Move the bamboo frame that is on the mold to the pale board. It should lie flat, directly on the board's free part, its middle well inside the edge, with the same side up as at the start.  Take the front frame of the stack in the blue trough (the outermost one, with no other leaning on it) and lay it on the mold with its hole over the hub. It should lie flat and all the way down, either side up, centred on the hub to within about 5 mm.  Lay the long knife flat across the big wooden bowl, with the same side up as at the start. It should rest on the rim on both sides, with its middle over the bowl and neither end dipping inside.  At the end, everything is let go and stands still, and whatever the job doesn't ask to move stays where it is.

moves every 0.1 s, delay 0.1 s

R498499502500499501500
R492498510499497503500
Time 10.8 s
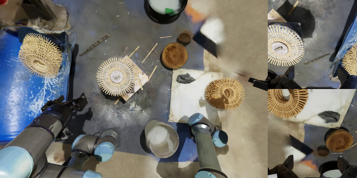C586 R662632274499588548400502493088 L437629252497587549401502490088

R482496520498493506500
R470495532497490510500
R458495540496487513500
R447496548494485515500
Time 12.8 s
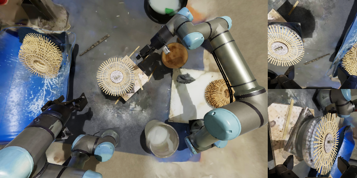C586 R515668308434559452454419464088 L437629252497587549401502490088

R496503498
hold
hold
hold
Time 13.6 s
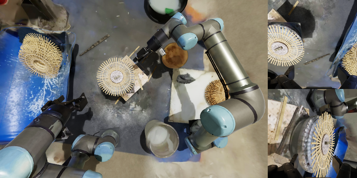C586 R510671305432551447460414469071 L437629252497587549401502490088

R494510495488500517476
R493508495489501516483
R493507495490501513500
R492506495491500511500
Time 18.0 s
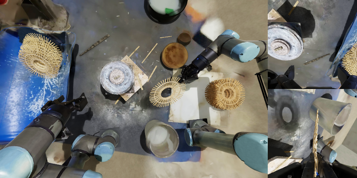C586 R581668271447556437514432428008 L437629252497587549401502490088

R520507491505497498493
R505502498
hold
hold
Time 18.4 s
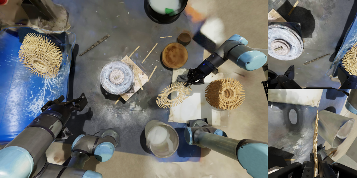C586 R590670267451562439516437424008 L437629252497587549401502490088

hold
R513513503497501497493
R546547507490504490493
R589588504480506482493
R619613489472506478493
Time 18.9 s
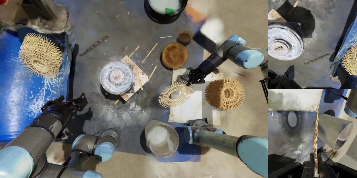C586 R599680269454561435509431429008 L437629252497587549401502490088

R582576486480504486493
R577568473480503488493
R569560467481502489493
R571561463480502489493
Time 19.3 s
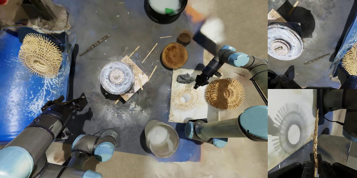C586 R632710263461550422490414450008 L437629252497587549401502490088

R531527481491500495493
R507507494
hold
hold
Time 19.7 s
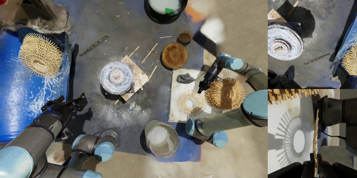C586 R645721256464542417483409461008 L437629252497587549401502490088

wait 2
R500504500
R500509500
R500513500
R500513500499500500493
R500512500
R500512500498500501493
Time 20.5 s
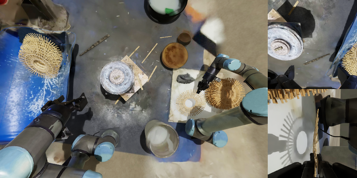C586 R645725256464542417483409462008 L437629252497587549401502490088

R500514501501500500529
R501516501503500499529
R501517502505500498529
R501516502505500498517
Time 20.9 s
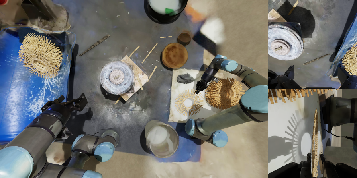C586 R645730256464543417483410460025 L437629252497587549401502490088

R501517502505500498500
R501517501504500498500
R501516502504500498500
R501516502504501498500
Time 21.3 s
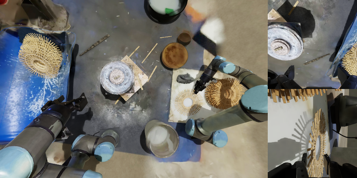C586 R645736257466549420481413455036 L437629252497587549401502490088

R502512505503501498500
R503508508502500499500
R505503511
R505502511
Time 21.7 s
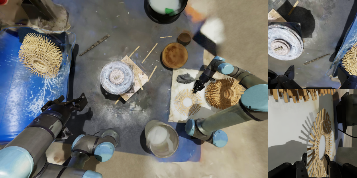C586 R646740259466553422479415452036 L437629252497587549401502490088

R505500510
R504499509
R504499508
R504499508
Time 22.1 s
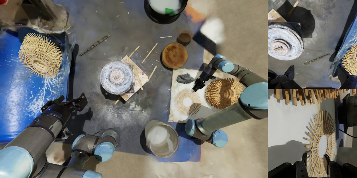C586 R648740263467553422479415451036 L437629252497587549401502490088

R503499507
R503495507
R504492507
R504488507
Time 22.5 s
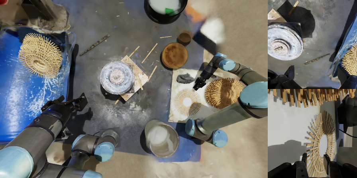C586 R649739265467553422479415451036 L437629252497587549401502490088

R504486507
R502490504
R501495502
hold
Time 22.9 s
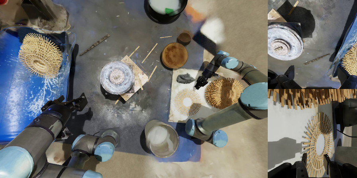C586 R650735267467553422479415451036 L437629252497587549401502490088

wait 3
R502489504502501499500
R506463513506500497500
R509430521512500495500
R509408521515500493500
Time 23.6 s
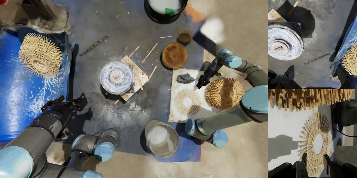C586 R651727270467557425477418448036 L437629252497587549401502490088

R506409514515500494500
R503434506510500495500
R501469502505500498500
R500492500
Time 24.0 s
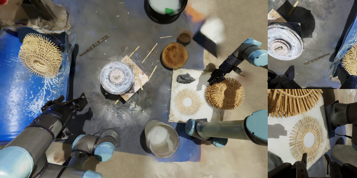C586 R653699274472570435472429436036 L437629252497587549401502490088

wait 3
L500500502
L500499508499501502500
L500498517497503504500
L499496527495505506500
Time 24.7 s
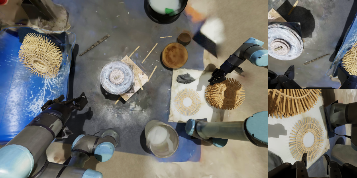C586 R653698274472571435472429435036 L437629252497587549400502490088

L499497536494507507500
L498499545493508508500
L498503553491510509500
L496508561490511510500
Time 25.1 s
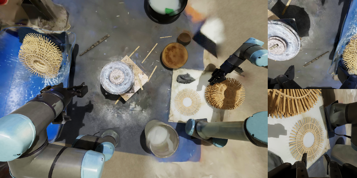C586 R653698274472571435472429435036 L437628267493590542400492500088

L495514568488512510500
L494523574488513511500
L493531578486514511500
L491541580486515510500
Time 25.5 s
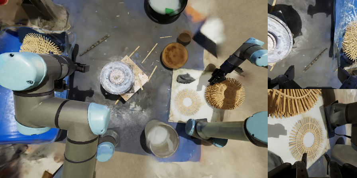C586 R653698274472571435472429435036 L435634292486594530404480518088

L488551581484516509500
L486562581484517509500
L485571578483517508500
L483579573484517507500
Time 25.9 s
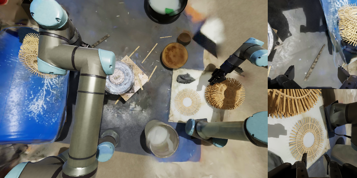C586 R653698274472571435472429435036 L431653321480597515412475541088

L481586566483516506500
L480591558484516505500
L479594550484515504500
L479595541484515503500
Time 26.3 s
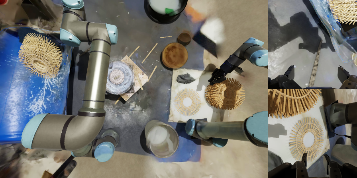C586 R653698274472571435472429435036 L424684344474597499425480563088

L480592533485514502500
L481587525486513502500
L482579518488511501500
L484569512490509501500
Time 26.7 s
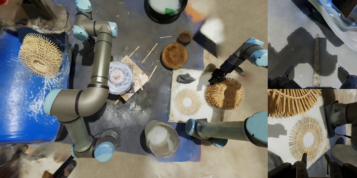C586 R653698274472571435472429435036 L418713355471595488436490576088

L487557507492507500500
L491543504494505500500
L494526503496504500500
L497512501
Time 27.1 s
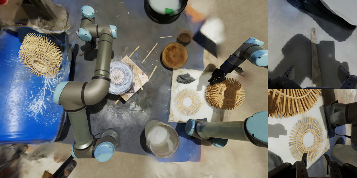C586 R653698274472571435472429435036 L413736359469593480444499583088

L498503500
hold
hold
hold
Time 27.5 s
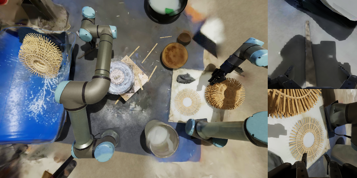C586 R653698274472571435472429435036 L413737359469593480445500584088

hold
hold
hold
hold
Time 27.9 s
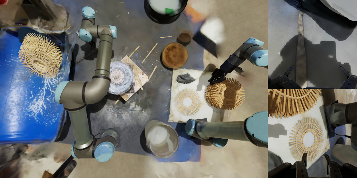C586 R653698274472571435472429435036 L412737359469593479445500584088

hold
L498502495499499501487
L495504490498499503487
L494505485497499504488
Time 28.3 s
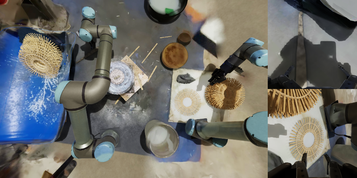C586 R653698274472571435472429435036 L412738358468592479445500584081

L494502486498499504500
L495502486498499504500
L494503487498499504500
L495503486497499504500
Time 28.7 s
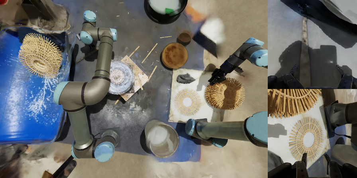C586 R653698274472571435472429435036 L409740353464590475444500583075

L495503487497499504500
L495502486497499504500
L494502486498500504500
L495502486498500504500
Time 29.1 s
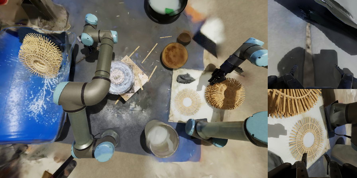C586 R653698274472571435472429435036 L407742348459587471443501582075

L495503487498500504500
L496504489498499503500
L496505489498499503500
L498508493
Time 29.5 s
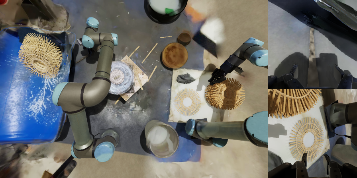C586 R653698274472571435472429435036 L405743344456584469443500582075

L498511495
L500512499
L501512498
L501510499
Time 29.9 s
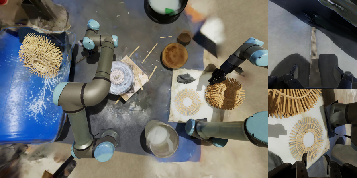C586 R653698274472571435472429435036 L404747342455583468442500582075

L501508499
L501505500500500500491
L501503500500500500491
L501501499500500500481
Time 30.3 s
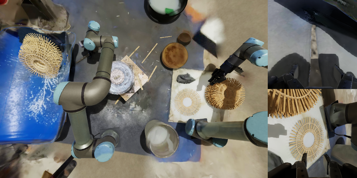C586 R653698274472571435472429435036 L404749342455583468442500582074

L501501499500500500489
L501500499500500500480
L501499501500500500490
L501499500500500500480
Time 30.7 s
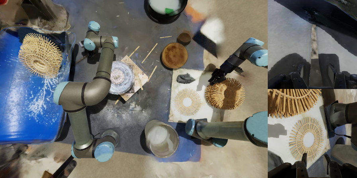C586 R653698274472571435472429435036 L404750341455583468442500582050

L500499500500500500490
L500501500500500500483
L500500501500500500492
L500500500500500500466
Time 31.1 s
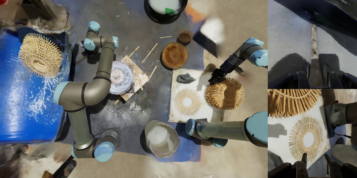C586 R653698274472571435472429435036 L404749342455583468442500582031

L500500500500500500473
L500495500500500500475
L500489500500500500477
L502485500500500500477
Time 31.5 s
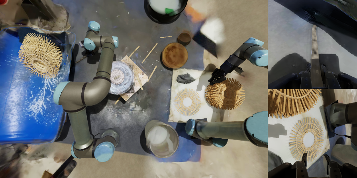C586 R653698274472571435472429435036 L404749341455583468442500582023

L504483503500500500477
L508485504
L510486505
L512487505
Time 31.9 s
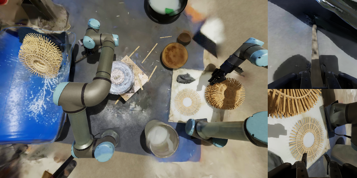C586 R653698274472571435472429435036 L406744342455583467442501582023

L511486505
L512486505
L511487505
L508491504
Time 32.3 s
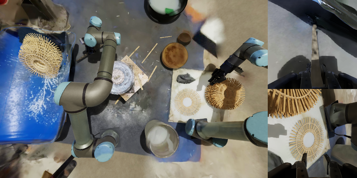C586 R653698274472571435472429435036 L410740343455583467442501582023

L503495503
L501498501
L500498501
hold
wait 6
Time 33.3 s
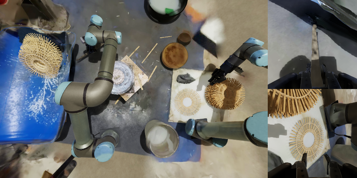C586 R653698274472571435472429435036 L411738344455583467442500582024

hold
L503500502500501500490
L513500507500505499490
L527500515501510498490
L543500523501516497490
L557499528501521496490
L571499532500527495490
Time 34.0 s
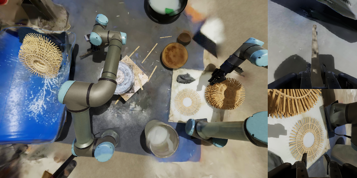C586 R653698274472571435472429435036 L422738350453585475454501589024

L584498534501531494490
L596497534500534495490
L607494532501537495490
L616492529501539496490
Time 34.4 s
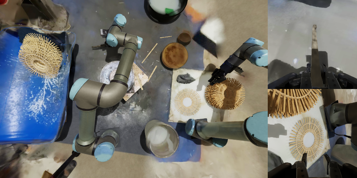C586 R653698274472571435472429435036 L448737361453588491486502599024

L624493522501541497490
L630489515501542498490
L634487508502544499490
L634485500502543500490
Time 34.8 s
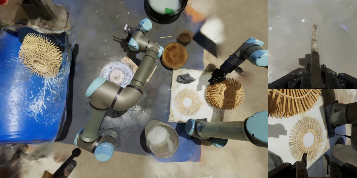C586 R653698274472571435472429435036 L498733371460590518542500591024

L633485491503542501490
L629483484504541501490
L623484477504539502490
L615483472504536503490
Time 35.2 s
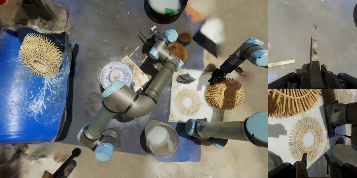C586 R653698274472571435472429435036 L546727368476588540583498556024

L605484469505533503490
L592486469505530503490
L577488469505525503490
L562488473504520502490
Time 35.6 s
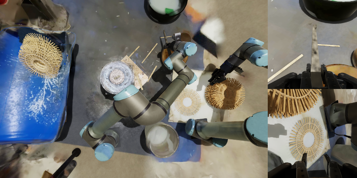C586 R653698274472571435472429435036 L583721358492585552598499518024

L546491479504514501490
L527496487502509501490
L512499493501504501490
L502501498
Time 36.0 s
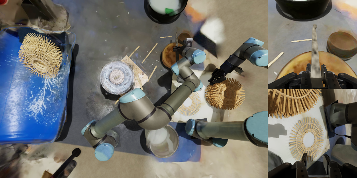C586 R653698274472571435472429435036 L599718351499583556600500502024

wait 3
L501506499
L501511499
L502516499
L501520499
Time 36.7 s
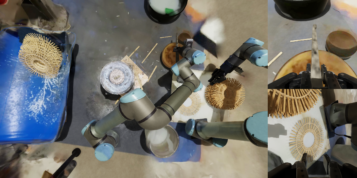C586 R653698274472571435472429435036 L600719350500583556600500501024

L501519498
L501519498
L501517498
L501517499
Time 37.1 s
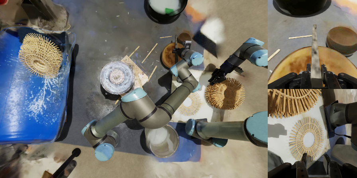C586 R653698274472571435472429435036 L600725350500583556600500501024

L500514499
L500513500
L500509500500500500517
L500506500500500500517
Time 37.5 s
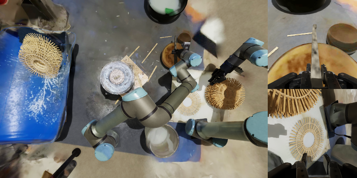C586 R653698274472571435472429435036 L601729350500583556600500501024

L500503500500500500517
L499503499499500501509
L499503499
L499503500
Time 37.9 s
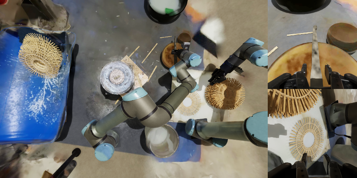C586 R653698274472571435472429435036 L600729350500583556600500501040

hold
hold
hold
hold
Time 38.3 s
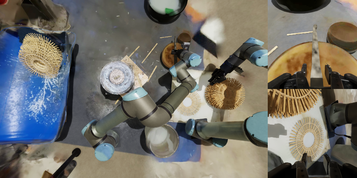C586 R653698274472571435472429435036 L600730350499583556600500501040

hold
L500494500500500500540
L500488500500500500540
L500483500500500500540
L501480500500500499533
